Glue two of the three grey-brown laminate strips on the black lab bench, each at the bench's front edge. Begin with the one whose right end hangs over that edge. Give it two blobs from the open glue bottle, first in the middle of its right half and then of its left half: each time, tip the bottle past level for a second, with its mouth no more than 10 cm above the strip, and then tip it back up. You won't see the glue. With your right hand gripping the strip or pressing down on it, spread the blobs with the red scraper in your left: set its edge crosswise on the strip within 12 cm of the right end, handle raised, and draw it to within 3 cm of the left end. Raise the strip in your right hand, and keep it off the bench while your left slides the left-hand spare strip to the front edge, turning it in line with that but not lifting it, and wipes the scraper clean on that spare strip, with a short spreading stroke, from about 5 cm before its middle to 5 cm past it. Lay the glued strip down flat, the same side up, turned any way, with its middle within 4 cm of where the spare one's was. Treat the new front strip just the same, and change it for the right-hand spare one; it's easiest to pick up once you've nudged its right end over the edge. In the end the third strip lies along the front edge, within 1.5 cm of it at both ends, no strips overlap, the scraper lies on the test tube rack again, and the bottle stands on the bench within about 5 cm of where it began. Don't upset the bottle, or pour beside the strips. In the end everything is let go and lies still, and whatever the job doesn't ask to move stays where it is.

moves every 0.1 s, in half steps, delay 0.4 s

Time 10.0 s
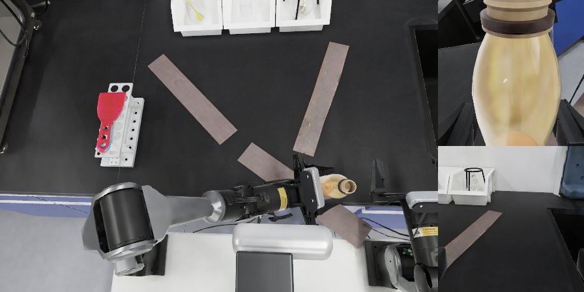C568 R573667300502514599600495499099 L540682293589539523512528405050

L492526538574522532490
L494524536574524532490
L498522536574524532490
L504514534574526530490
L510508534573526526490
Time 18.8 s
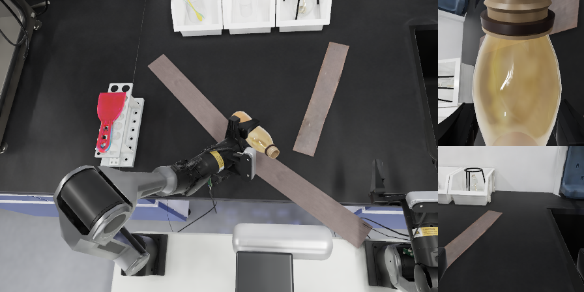C568 R573667300502514599600495499099 L498688329568542560499583444050

L527450597468468454490
L519458631472464463490
L504466656476460465490
L495470665478458465490
L485478667478458461490
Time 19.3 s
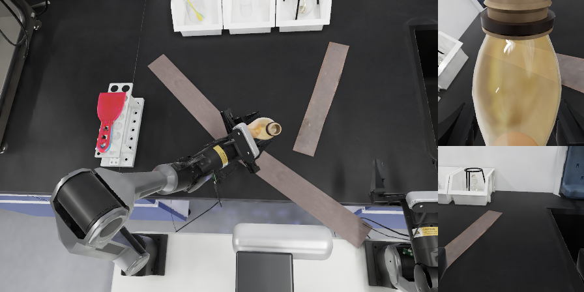C568 R573667300502514599600495499099 L504679334572533561544546423050

L477482667480460459490
L470488652482464461490
L467492638486466463490
R494508500494496500500 L471488600491476472490
R488514499488492499500 L478482569497482480490
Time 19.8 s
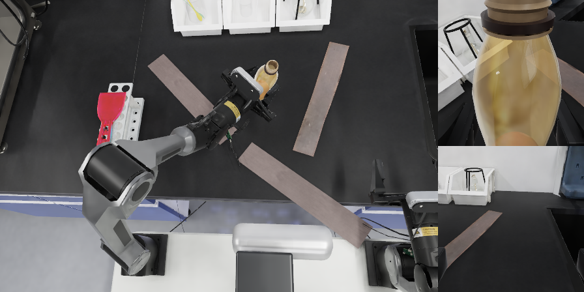C568 R573667300502514599600495499099 L505676364561527574571522433050

R472534495470482498500 L486472537501492488490
R458550494456474494500 L491466516504496492490
R447560483443466489494 L492462508506498496490
R441562475437460483494 L494460506506500498490
R440564461433456479495 L494460506508500498490
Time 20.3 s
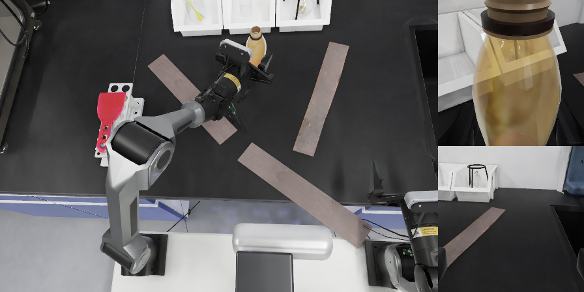C568 R571671300497520598600496504099 L501682387550525583585500448050

R441562451433454475500 L494460506508500498490
R449558439432454471500 L496470504506500500490
R456554430434452469500 L498482500
R468548422434452465495 L500512498500500502490
R478544415436452461495 L500536498498500504490
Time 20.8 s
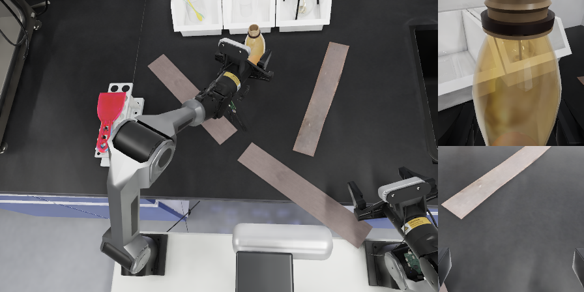C568 R561684295478557579595494531092 L500681388550525583586499449050

R488540417440454461500 L498548498496500504490
R496540418446458461500 L498554496
R505542436458470468500 L498544496
R509544449469478476500 L498534496
R512536467479490483500 L500522496
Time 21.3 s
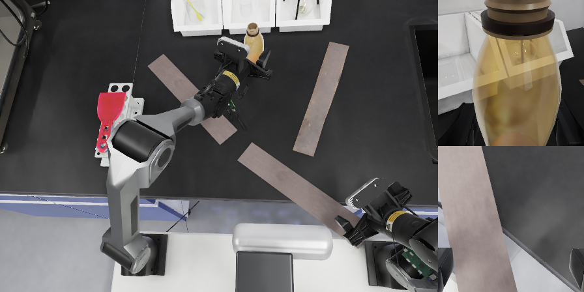C568 R551695280475591533575497566087 L500683388549525583586499449050

R515532475485494489500 L500514496
R515522479489496491500 L500510496
R515514479490496493500 L500510496
R515510481489498491500 L500510496
R515508481489498491500 L500510496
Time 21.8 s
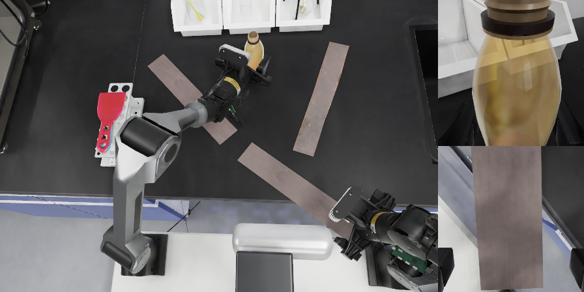C568 R550702274482597516565500576087 L500689388549526583586498449050

R517508481489498491500 L500510496
R517508481491500490500 L500510496
R515506481492498492500 L500510496
R513506485494500492500 L498508496
R509504489496500496500 L498508498
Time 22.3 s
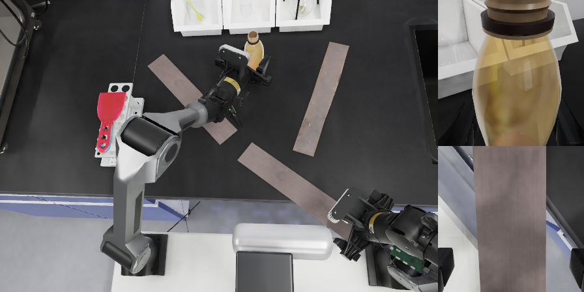C568 R550702273482597515564500577087 L500689388549525583586499449050

R506502496 L498508498
L500508498
L500508498
L498508498
L498506498
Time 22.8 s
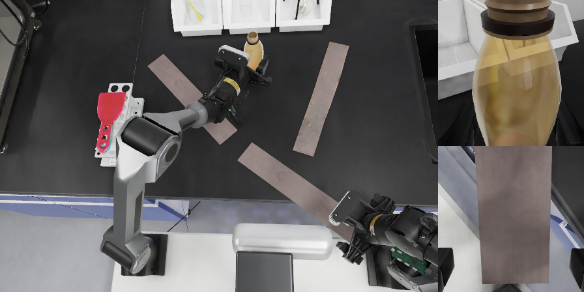C568 R552703271485598511564501577087 L499688388549525584586499449050

L498506498
L500506498
L500506498
L500506498
L498506498
L498506498
L500504498
L500506498
L500504498
L498504500
L498504500
R500506500500500500494 L500504500498500502540
R500510500500500500494 L500504498498500502540
R500520502500500500495 L500500500498500500532
R498528506 L504478508506500496512
R498532506 L502468502508500494500
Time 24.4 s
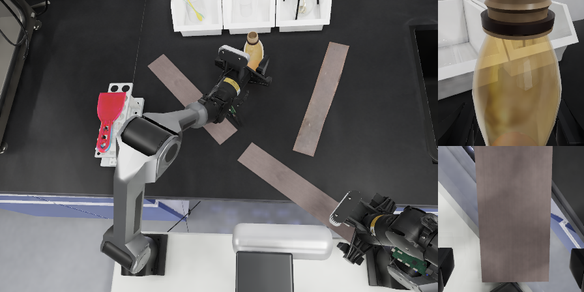C568 R552703271485598511564501577086 L499689388549525583586499449054

R496532506 L498468492508502496500
R494524506 L480464471506500496500
R494518506 L467462450506500498500
R494510504 L443452445504496500500
R494506504 L419444450504490504500
